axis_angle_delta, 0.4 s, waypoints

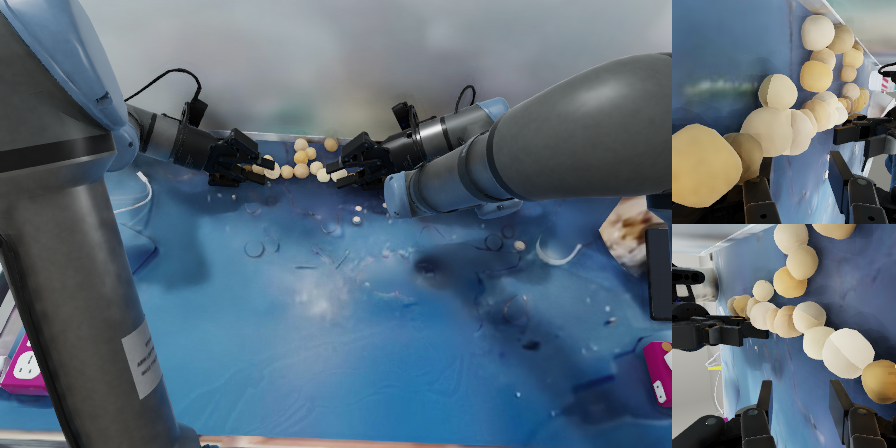R 633 -9 42, -4 88 -47, 2 -47 -88, 40. L 644 130 31, 8 -88 -46, 5 -46 89, 39. Camera 4 3 711, 61 -2 -79, 3 -100 4

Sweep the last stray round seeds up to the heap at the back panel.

right position: -1.4 -0.2 4.7; rotation: -0.28 0.77 0.57 0.1; gripper: 3.9
left position: -1.2 -0.1 4.3; rotation: -0.26 0.39 -0.89 0.1; gripper: 4.0
